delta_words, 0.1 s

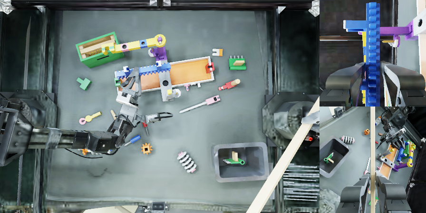R 290 380 -4, -68 73 -1, -50 -46 73, 8. L -72 587 149, 34 4 94, 0 100 -4, 21. Camera 717, 0 100 7, 100 0 0

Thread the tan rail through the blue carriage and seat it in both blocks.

R left 3 away 1 tipaway 0 close 8 L right 1 down 15 near 1 tipaway 2 close 21
